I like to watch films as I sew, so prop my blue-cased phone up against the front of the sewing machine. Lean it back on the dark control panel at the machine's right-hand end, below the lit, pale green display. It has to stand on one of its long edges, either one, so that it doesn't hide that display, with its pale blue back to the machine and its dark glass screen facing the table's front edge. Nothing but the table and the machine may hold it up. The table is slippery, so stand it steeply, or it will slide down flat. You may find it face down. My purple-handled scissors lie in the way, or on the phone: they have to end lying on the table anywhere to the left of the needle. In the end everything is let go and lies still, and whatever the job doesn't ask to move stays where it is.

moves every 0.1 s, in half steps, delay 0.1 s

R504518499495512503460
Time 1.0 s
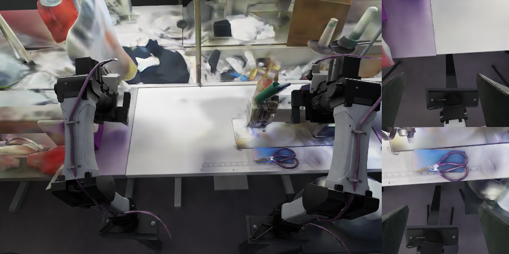C555 R594648356503586551600499496087 L431653361503590543600499494087

R508534497493526507460
R512546498490538511477
R514546498492546511500
R517546496492550511500
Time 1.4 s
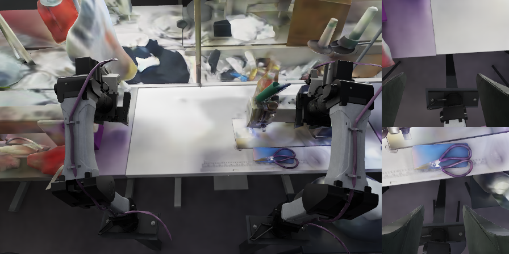C555 R594655356504589545599502487048 L431653361503590543600499494087

R519546495492552511500
R521544495492554511500
R523546495492554511500
R523548497492556511500
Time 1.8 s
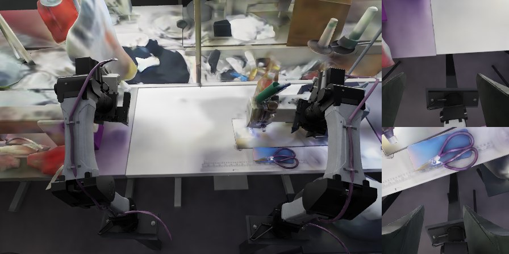C555 R595664355508593537593506464048 L431653361503590543600499494087

R522552499490556511500
R522554503488556512500
R522556505488554512500
R523558505490554511500
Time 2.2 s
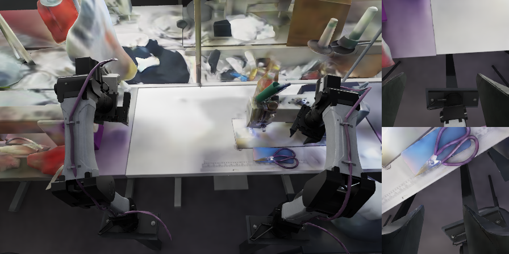C555 R597672354510595529583508445048 L431653361503590543600499494087

R522558505490554511500
R522560505488554511500
R523562509488554511500
R523562509488554511500
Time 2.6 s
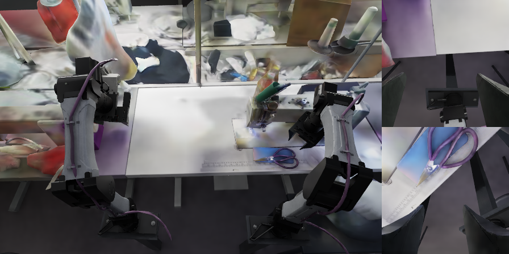C555 R599683354509598518564508424048 L431653361503590543600499494087

R523562511489554509500
R521562511489554509500
R520564513488554511500
R517544508491540507500
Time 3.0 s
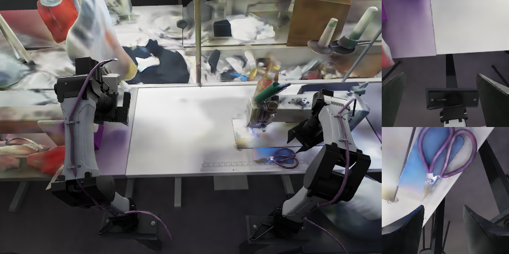C555 R601694356506599508543504410048 L431653361503590543600499494087

R515540508493538505500
R513534510495534505500
R515538510495534507500
R511530508495528505500
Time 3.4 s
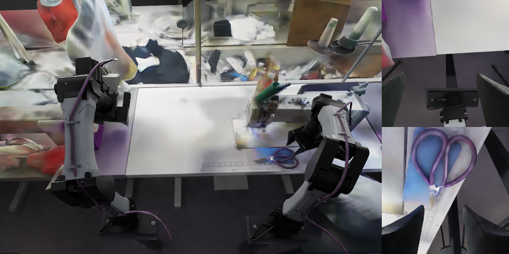C555 R603700357504600502527501404048 L431653361503590543600499494087

R509526507497524506500
R509522507497520504500
R509522505497520504500
R509522505497518504500
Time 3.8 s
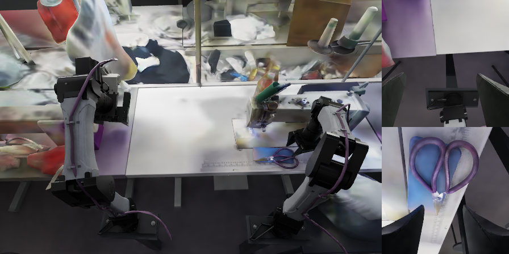C555 R603704357502600499519499402048 L431653361503590543600499494087

R509522505497518504500
R509522505497518504500
R509518505497516504500
R508512503498512502500
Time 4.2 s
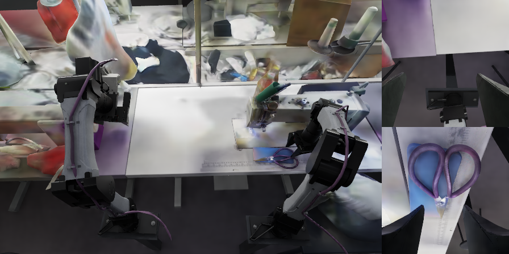C555 R604707358500600497512497401048 L431653361503590543600499494087

R508512503498510502500
R508512503498508502500
R508512503498506502500
R508512501498506502500
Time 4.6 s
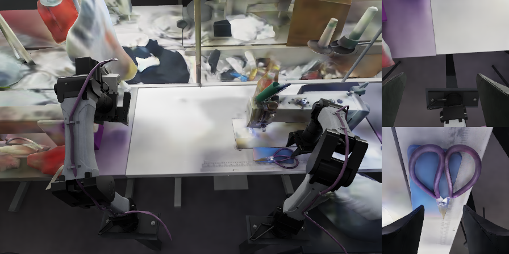C555 R604707358500600497509497400048 L431653361503590543600499494087

R506510503
R502510502
R500500500
hold
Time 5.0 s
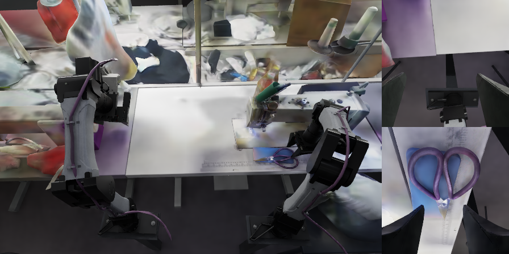C555 R604707358499600497507497400048 L431653361503590543600499494087

hold
hold
R497502492503508510500
R496504485503518519500
R491522489505522523500
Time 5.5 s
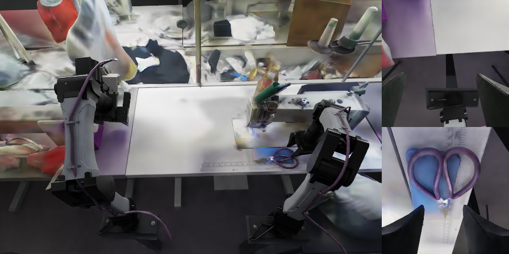C555 R605708357496600497504497400048 L431653361503590543600499494087

R488536500507522521500
R485526504506516515500
R486524502504512515500
R491520507507510509500
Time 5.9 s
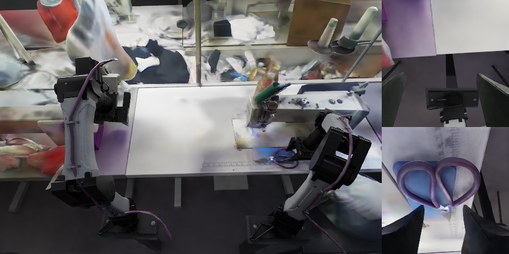C555 R604714356486599498494497400048 L431653361503590543600499494087

R493522505507508509500
R492518501505506507500
R496514501504504503500
R496510501
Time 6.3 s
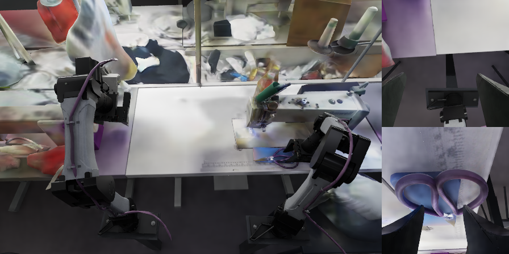C555 R603719357482598500491498400048 L431653361503590543600499494087

R498506502
R498504500
R498506502
R498508500
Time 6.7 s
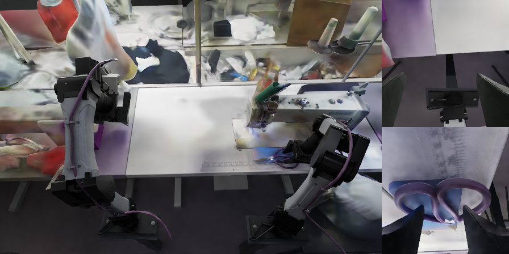C555 R603721357482598500490498401048 L431653361503590543600499494087

R498510500
R496508497
R499508494
R499508492
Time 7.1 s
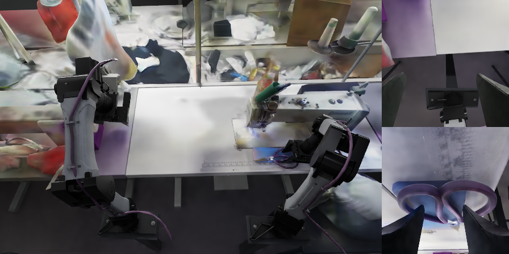C555 R602722359481598502489500401047 L431653361503590543600499494087

R499508492
R499506492
R499506492
R499506492498500498460
R499506492498500498460
R501506490498500498472
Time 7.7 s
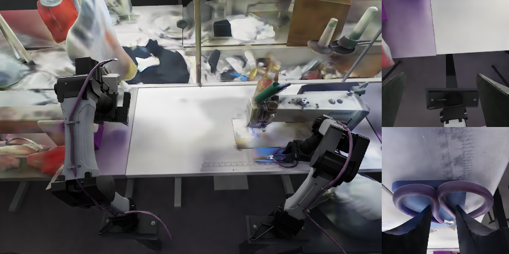C555 R602722359480598503489501401028 L431653361503590543600499494087

R501506490496500497476
R501506490496500497476
R503506490497498495476
R501506490
R501506490
R501506490
R501506490
R501506490
R501506490
R501506490
R501506490
R503506490
R501506490
R501506490
R501506490
R503506490
R501506490
R501506490
R499484490501498496490
R497460492503498496490
R469452490509496495490
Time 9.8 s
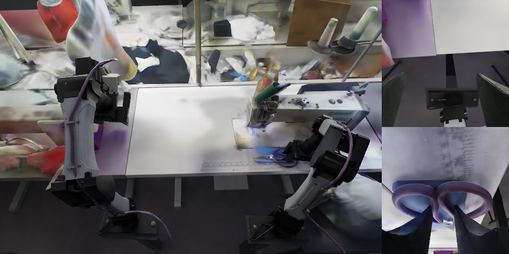C555 R602722359480598503489501401026 L431653361503590543600499494087

R445444492519494493490
R435442501525494493490
R426448510527492494490
R418460509527492498490
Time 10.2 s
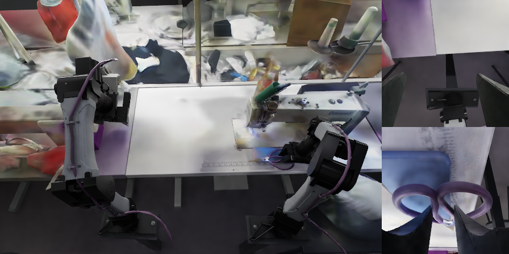C555 R595719355482598505491504400026 L431653361503590543600499494087

R407464503526492500490
R428464506522496501490
R430464509522496503490
R424468510522496503490
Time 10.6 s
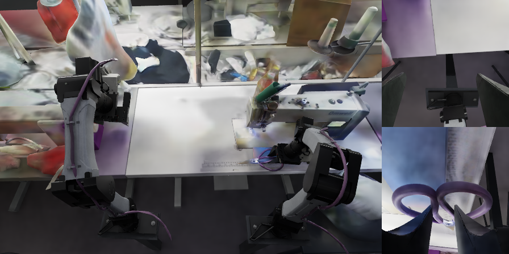C555 R583717354484598513496512401026 L431653361503590543600499494087

R406468505520492503490
R428466506518496502490
R430468509516496502490
R424472508516496502490
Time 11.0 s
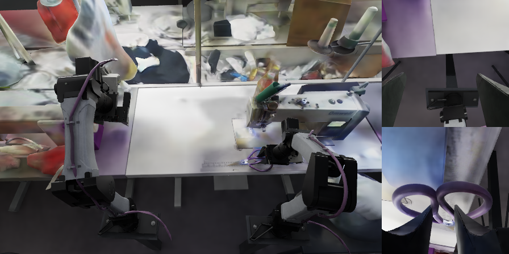C555 R571717353483597517500517401026 L431653361503590543600499494087

R408472506516494502490
R434472507514498502490
R436472509512498502490
R428474510510498501490
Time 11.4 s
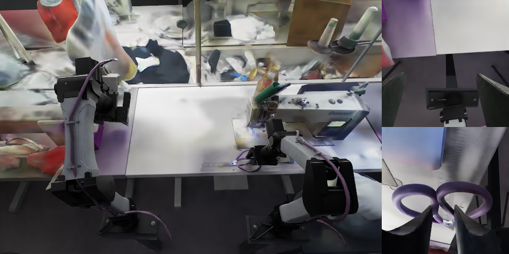C555 R559717352481596518505520402026 L431653361503590543600499494087

R412476508510494501490
R434476511510498501490
R435480517504498501490
R426482522500498500490
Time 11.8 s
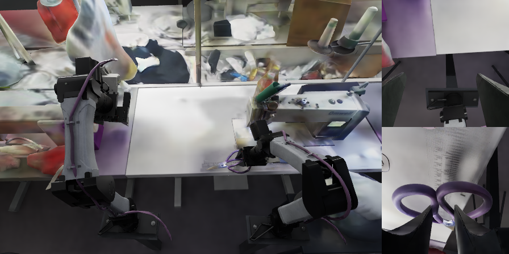C555 R548717351481596518509520402026 L431653361503590543600499494087

R409478528500494502490
R430472527
R429474529498498502490
R423480530490496501490
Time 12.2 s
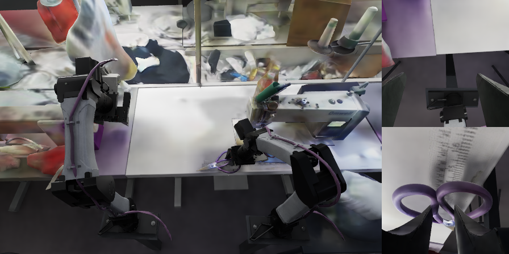C555 R537719352482598512512514402026 L431653361503590543600499494087

R413482532490494503490
R423478530494494503490
R436482523495496505490
R444486523497496506490
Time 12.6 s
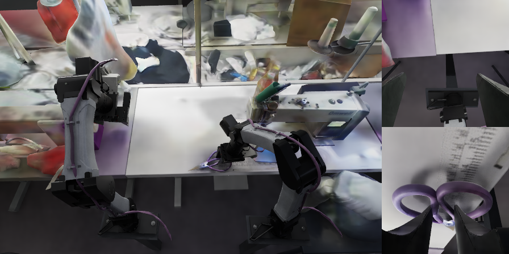C555 R527722355486599502515504401026 L431653361503590543600499494087

R451488517497496506490
R456488512497496506490
R462484511499496506490
R471488508
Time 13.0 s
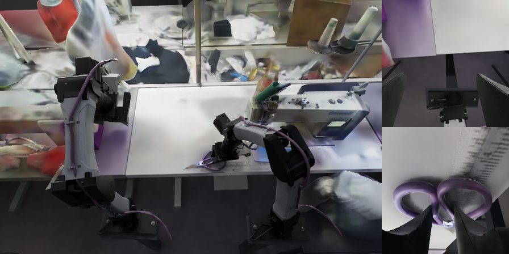C555 R523724357485599498516500401026 L431653361503590543600499494087

R475492505
R479498503
R482504500498496502490
R482508500
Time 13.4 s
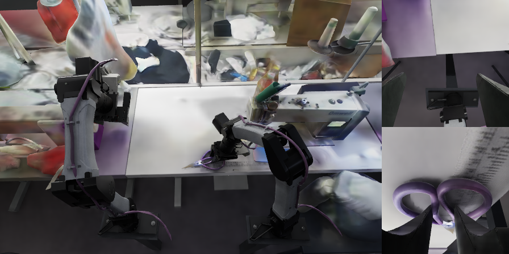C555 R521724357484599497516500401026 L431653361503590543600499494087

R484508498
R488508496
R489508494
R489508494
R489508494
R489508494
R489508494
R489508494
R489508494
R489508494
R489508494
R489508494
R489508494
R495506495498498500520
R500504498498498500520
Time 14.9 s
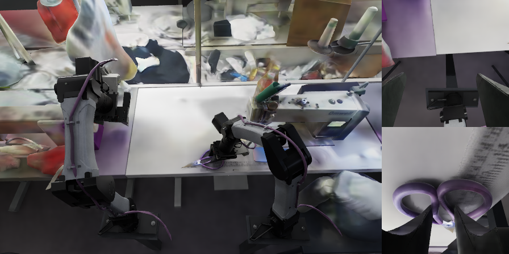C555 R520724358483598497516500401027 L431653361503590543600499494087

R498504498498496500516
R500500500500500500500
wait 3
R498476500504498499500
R500454498506498499500
R525442495516500500540
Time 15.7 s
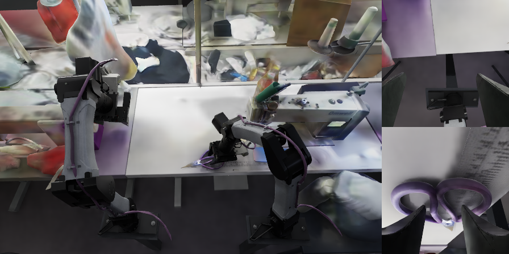C555 R520724357482598496516499401044 L431653361503590543600499494087

R549432493526504502540
R555428494532504504526
R567438499533506507505
R575452498532506504500
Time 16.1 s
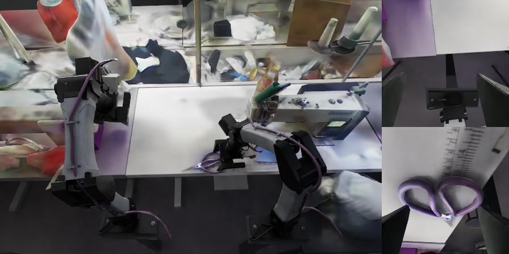C555 R526719354483599501513503401085 L431653361503590543600499494087

R584458489530506504500
R559462496526502504500
R561464500520500503500
R566468503516502502500
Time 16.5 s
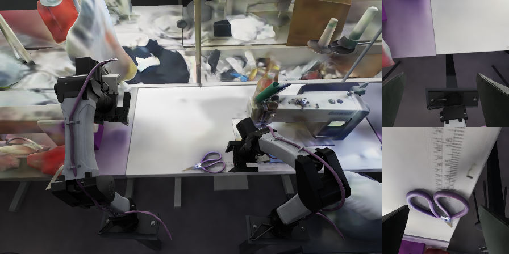C555 R540716352482597514506516401086 L431653361503590543600499494087

R581468501516504502500
R557466500516498504500
R555468499511498506500
R563472501505498505500
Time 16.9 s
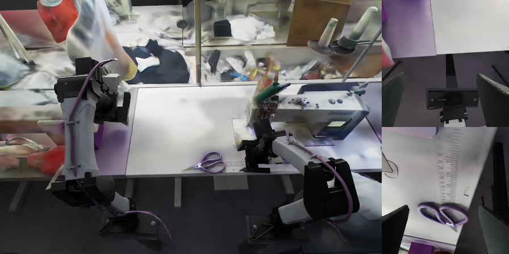C555 R552715352484597519500520402086 L431653361503590543600499494087

R575472500505502505500
R552472503507498505500
R551470509507498505500
R559470514505500505500
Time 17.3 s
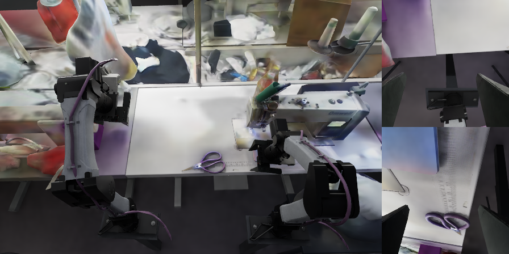C555 R563715352484597518494517402086 L431653361503590543600499494087

R573470524503504505500
R554468530507500505500
R556468536505502505500
R555470538503506505500
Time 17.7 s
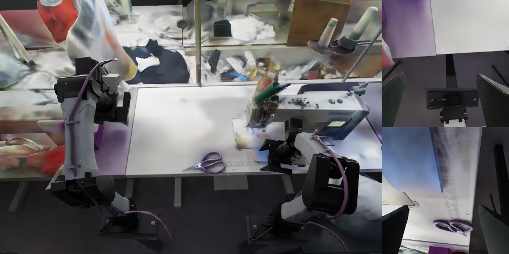C555 R574716352483598515487513402086 L431653361503590543600499494087

R561472543504508503500
R553472538506506503500
R538470532508502501500
R530470530508502501500
